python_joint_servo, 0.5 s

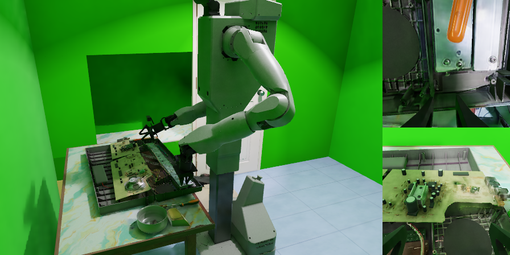R joints 28 -3 -2 103 -3 -7 0, 446 -262 116, 92 -4 -38, -4 -100 1, 89. L joints 12 62 -57 -103 -8 30 46, 352 282 62, 1 -18 -98, -100 -3 -1, 24. Torso joints -46. Base. Camera 742 1428 791, -33 -88 -34, -94 35 0
right.servo_j([0.495, -0.055, -0.042, 1.796, -0.060, -0.121, -0.009])
right.gripper.move(0.089)
left.servo_j([0.209, 1.083, -0.998, -1.799, -0.140, 0.531, 0.803])
left.gripper.move(0.024)
torso.move(-0.046)
base.move(0.000, 0.000, 0.000)

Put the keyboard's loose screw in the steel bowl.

left.servo_j([0.209, 1.071, -1.001, -1.784, -0.144, 0.526, 0.798])
left.gripper.move(0.023)
